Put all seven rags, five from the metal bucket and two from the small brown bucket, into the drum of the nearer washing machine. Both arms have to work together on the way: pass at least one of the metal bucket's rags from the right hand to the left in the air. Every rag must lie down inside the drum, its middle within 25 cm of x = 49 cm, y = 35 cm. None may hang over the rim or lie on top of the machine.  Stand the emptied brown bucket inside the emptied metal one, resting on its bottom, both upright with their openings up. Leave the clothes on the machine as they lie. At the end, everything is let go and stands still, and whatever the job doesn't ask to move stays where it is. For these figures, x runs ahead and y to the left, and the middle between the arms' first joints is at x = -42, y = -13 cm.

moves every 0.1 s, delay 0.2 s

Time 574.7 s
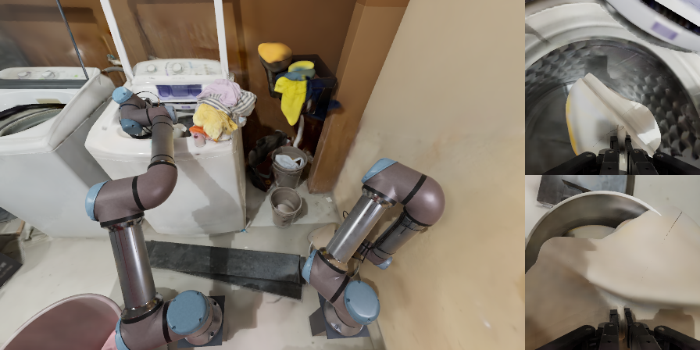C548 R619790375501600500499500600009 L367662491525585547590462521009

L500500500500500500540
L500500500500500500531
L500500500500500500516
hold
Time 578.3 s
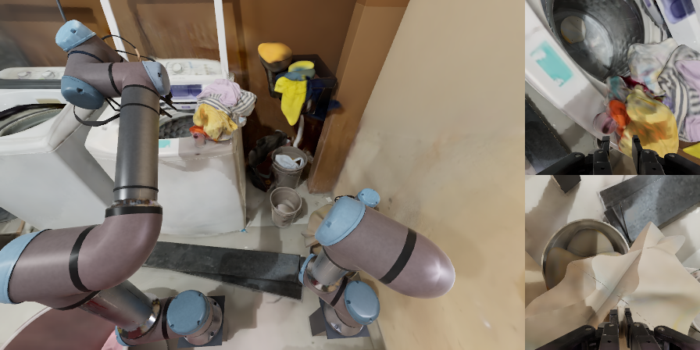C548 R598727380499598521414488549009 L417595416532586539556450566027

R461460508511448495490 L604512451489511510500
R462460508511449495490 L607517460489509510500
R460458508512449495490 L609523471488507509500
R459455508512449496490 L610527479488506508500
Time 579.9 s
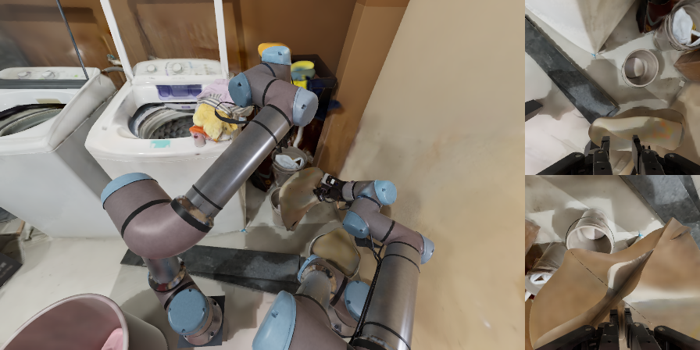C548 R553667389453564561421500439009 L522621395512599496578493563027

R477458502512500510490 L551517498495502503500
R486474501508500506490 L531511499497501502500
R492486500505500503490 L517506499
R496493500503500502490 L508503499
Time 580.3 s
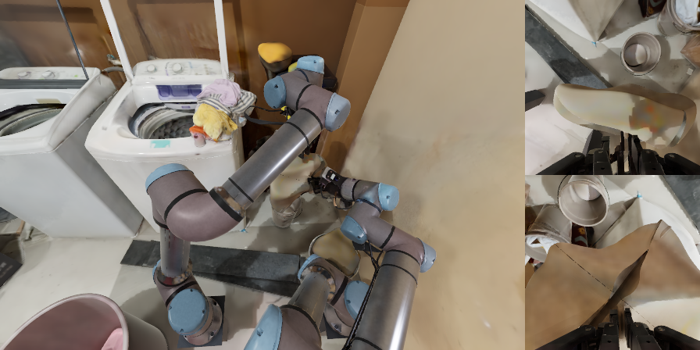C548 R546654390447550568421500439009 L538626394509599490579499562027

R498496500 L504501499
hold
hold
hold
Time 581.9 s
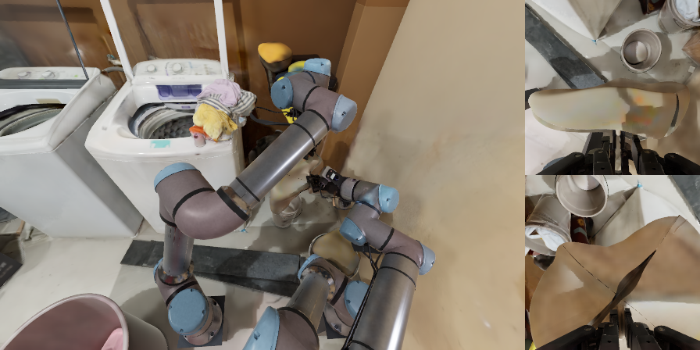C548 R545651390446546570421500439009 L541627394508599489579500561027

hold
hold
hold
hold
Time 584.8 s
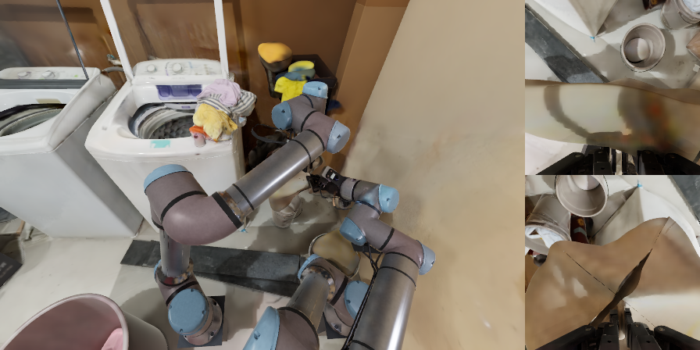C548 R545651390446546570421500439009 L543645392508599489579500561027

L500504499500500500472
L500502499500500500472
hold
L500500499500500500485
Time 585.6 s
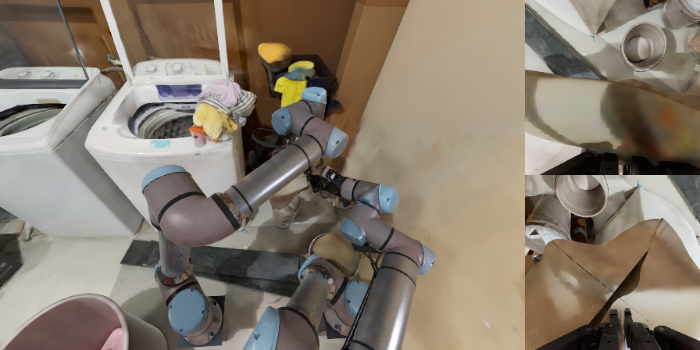C548 R545651390446546570421500439009 L543647392508599489579500561010

hold
hold
hold
hold
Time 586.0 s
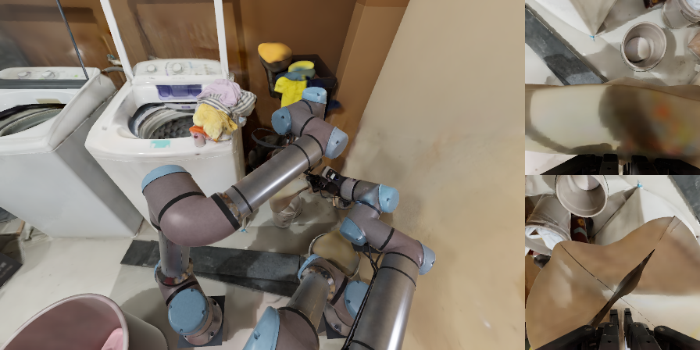C548 R545651390446546570421500439009 L543647392508599489579500561010

hold
hold
hold
hold
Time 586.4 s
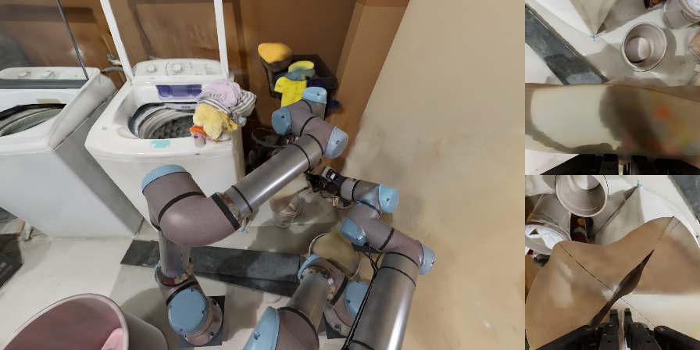C548 R545651390446546570421500439009 L543647392508599489579500561010

hold
R501501500499500500520
R501501500499500500520
R501501500499500500520
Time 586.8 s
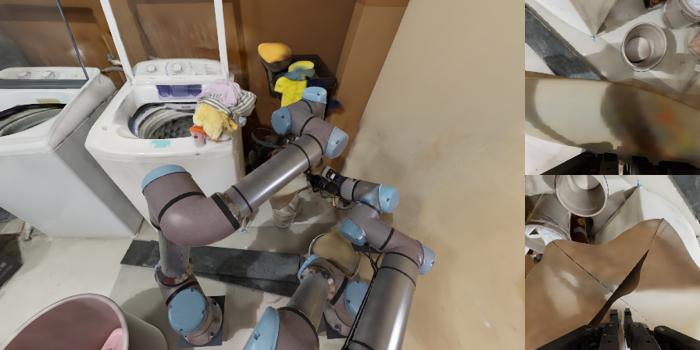C548 R545651390446546570421500439009 L543647392508599489579500561010

R501501500499500500520
R501501500500500500517
hold
hold
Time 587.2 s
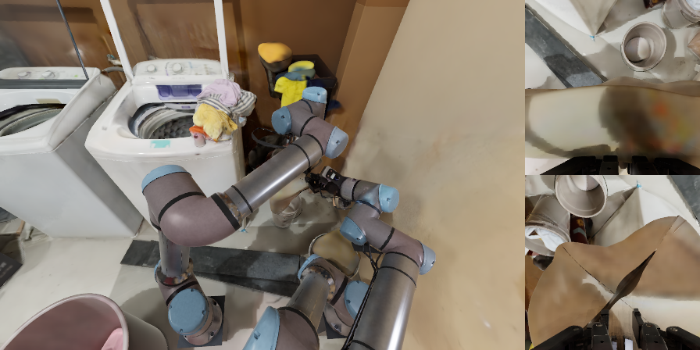C548 R545651390445547570421499439029 L543647392508599489579500561010

hold
hold
hold
hold
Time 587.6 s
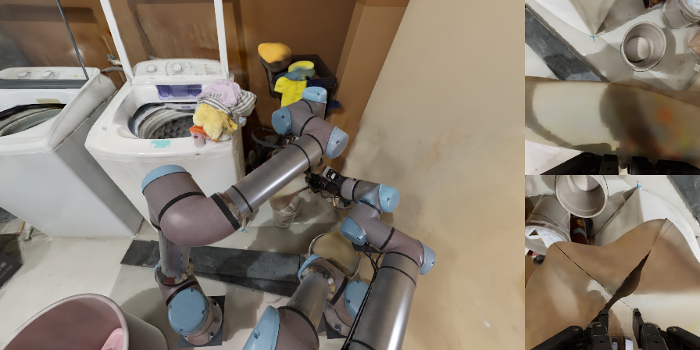C548 R545651390446547570421500439029 L543646392508599489579500561010

hold
R503497495
R507494491
R520498486496501497500
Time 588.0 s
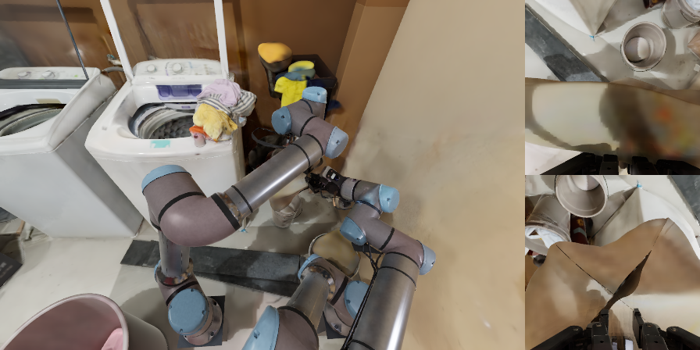C548 R545651390446546570421500439029 L543646392508599489579500561010

R532501482493502495500
R542520488486504490500 L491494497501500499490
R549536495480505487500 L482488493502501499490
R553550502476506484500 L461473486505502498490
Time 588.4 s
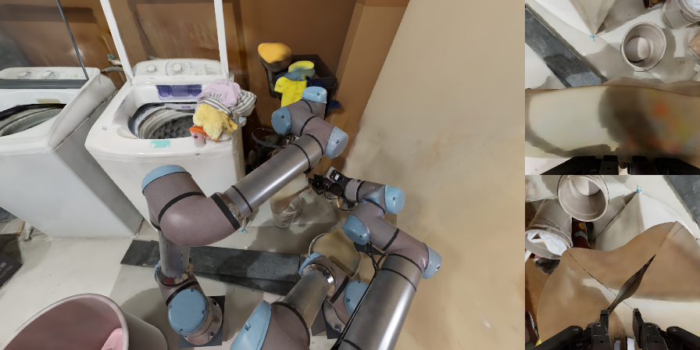C548 R549651387447549569420499439029 L543647392508599489579500561010

R556560507474507482500 L443459480508503497490
R557564510473509482500 L427448475510504497490
R557567511473510482500 L416440471512504496490
R556569510473513484500 L409436469513505496490
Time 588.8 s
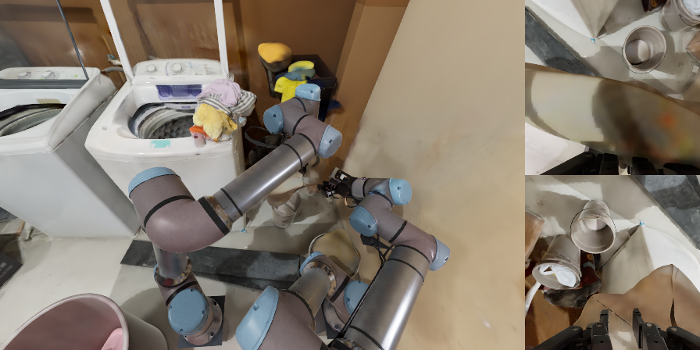C548 R563664387458570559417498444029 L533640389510599493580496560010

R554570509474515486500 L405434467513505496490
R552572506475520489520 L404433466513505496490
R549574504477523491520 L403433466514505496490
R544574501480528495520 L402434468514504496490
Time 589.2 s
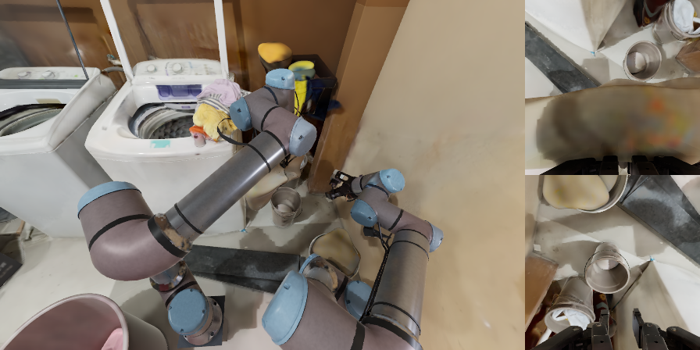C548 R576680389474586545411497454029 L512624382514599503582487556010

R540574498482531497520 L400434470514503495490
R534571495486534500511 L398436475514502495490
R530568493488535502500 L396437478514501494490
R527565492490536503500 L394439484515499494490
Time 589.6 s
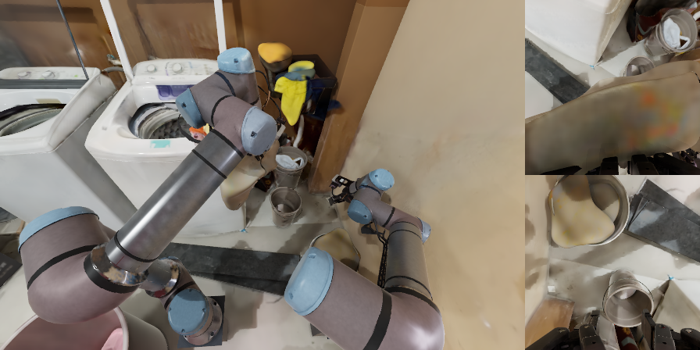C548 R586696389485592535404494474049 L491611376517598512583479552010

R525564491492537503500 L393440489515497493490
R524563490492537504500 L392443495515495492490
R524563490493538504500 L391445500515494491490
R523562490493538504500 L390447507515492490490
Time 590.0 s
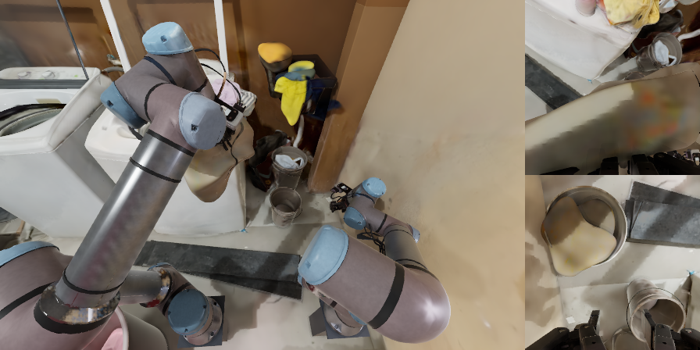C548 R592712387493595530400491504049 L466596373523595523581469549010

R523562490493538504500 L390449513516491490490
R523562490492537504500 L389452520516489489490
R523562490492537504500 L389456525516487489490
R524563490492537504500 L388458530515486488490
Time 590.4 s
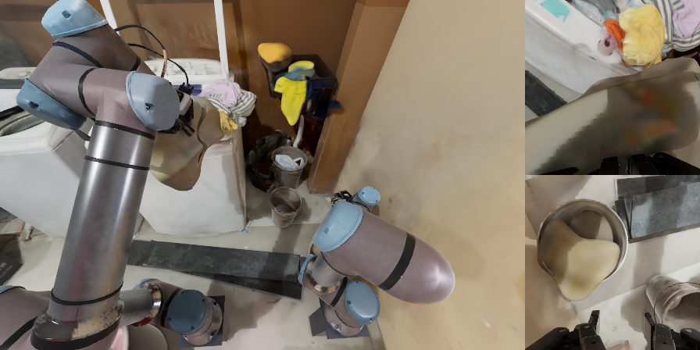C548 R599729385499597525408489539049 L437582375529588537574454550010

R524563490492538504500 L387460534515485488490
R524563490493538504500 L389464541515484487490
R523563490493538504500 L390467547515484487490
R523563490493538504500 L396473558514484487490
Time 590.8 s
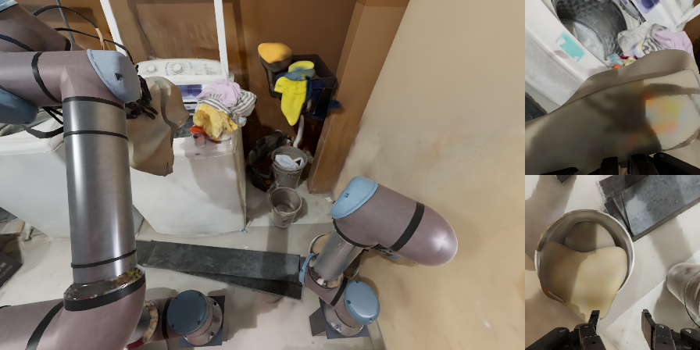C548 R604744382502598519425489565050 L410573384533580551562441552010

R523563490493537504500 L401478568513484487490
R523563490493537504500 L413487581512485487490
R524562490493537504500 L423495591511485488490
R523563490492537504500 L439504601509486489490
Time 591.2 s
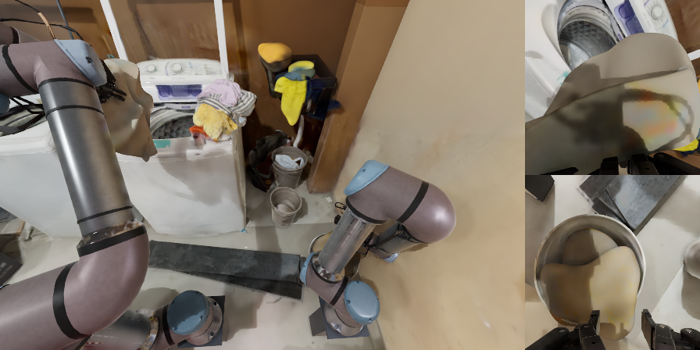C548 R609757380503599513446491584050 L389567396533571562550431552010

R523563490492538504500 L451512607508487490490
R522559491493535504500 L465518612506489490490
R520555492493533503500 L475523615505490491490
R517545493495527503500 L481527617504491492490
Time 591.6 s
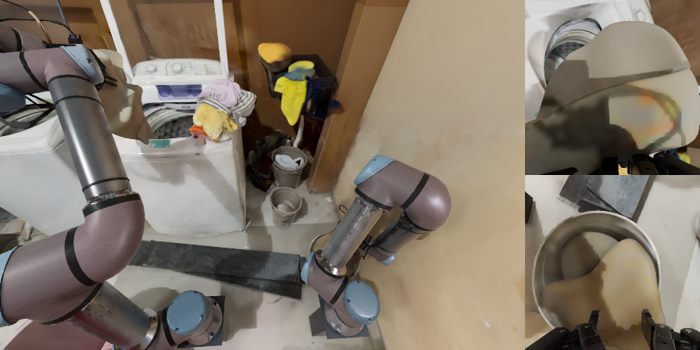C548 R615774377502600505479495598050 L372568423531561572535422551010

R514536495496522502500 L485531617504491492490
R510525497497514501500 L488541612501492494490
R506515498498509501500 L489550607499493495490
R504509499499505500500 L492563592496496497490
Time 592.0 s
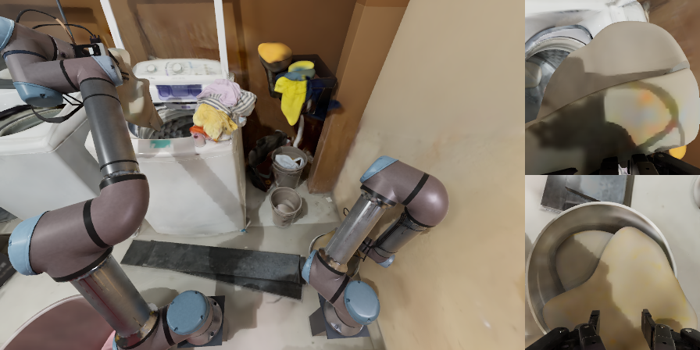C548 R618783376500600501499499600050 L368573448530557576526418551010

R502504500 L494573578493498499490
R502502500 L497583560490500501490
R501501500 L499590545488502502490
R501501500 L501595533486503504490
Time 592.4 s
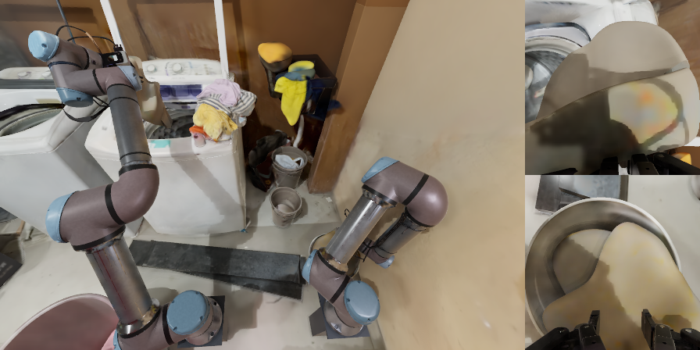C548 R619786375500600500504500600050 L366587471529559576522419555010

L502599524485505504490
L503602520484505505490
L503603517483506505490
L503603515483506505490
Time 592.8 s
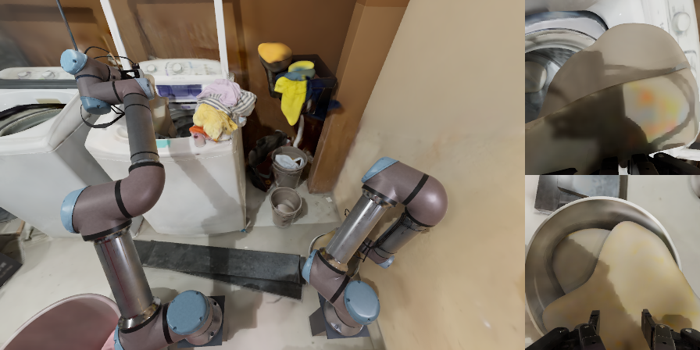C548 R619786375500600500505500600050 L366609480529567568525426562010

L503603515483506505490
L503603514483506506490
L503602514483506506490
L502589512485505505490
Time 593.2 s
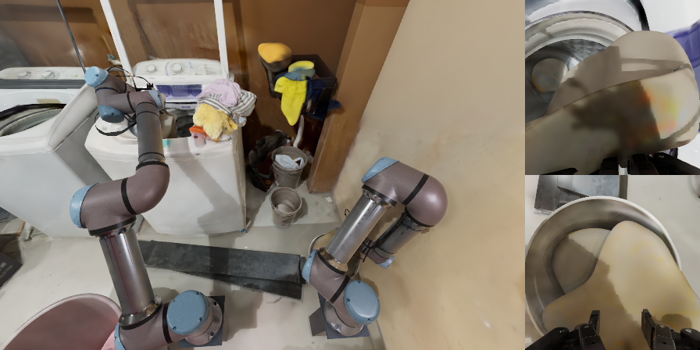C548 R619786375500600500505500600050 L367634484529577557531436570010

L502576510487504504490
L502553507491503503490
L501532504495502502490
L501518502497501501490
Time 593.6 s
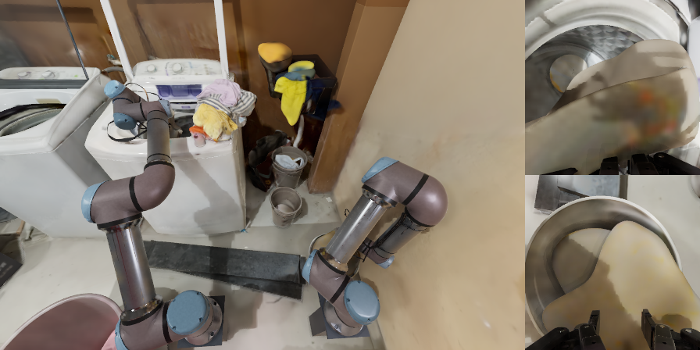C548 R619786375500600500505500600050 L367658487527585545537448577010

L501509501
L501505501
L501503500
hold
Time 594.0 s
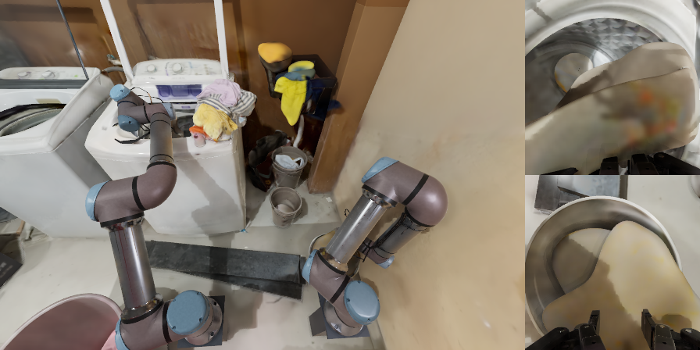C548 R619786375500600500505500600050 L367661488527586543538450578010

hold
hold
hold
L499499500500500500540
L499499500500500500540
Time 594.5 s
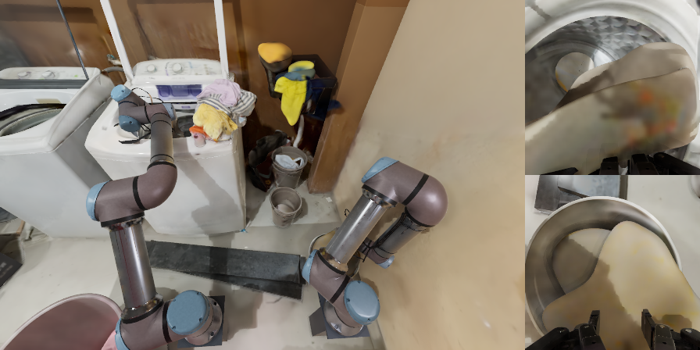C548 R619786375500600500505500600050 L368662488527587542538450578010

L499499500500500500540
L499499500500500500540
L500500500500500500530
L500500500500500500515
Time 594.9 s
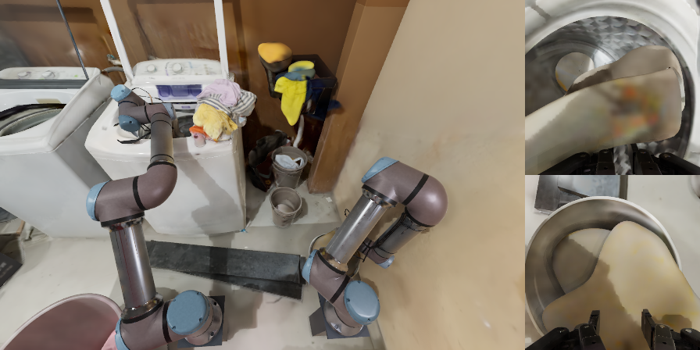C548 R619786375500600500505500600050 L368662488527587542538450578034

hold
hold
hold
hold
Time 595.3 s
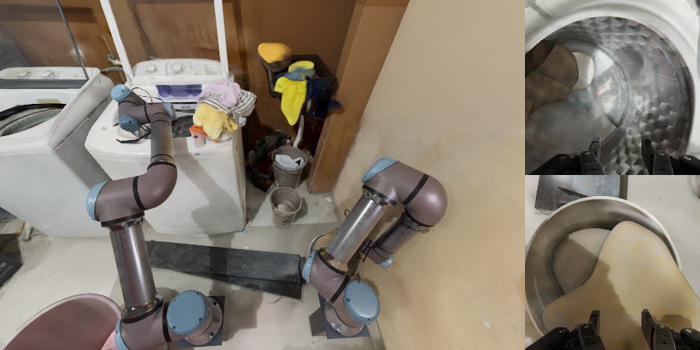C548 R619786375500600500505500600050 L367662488527587542538450578049

hold
hold
hold
hold
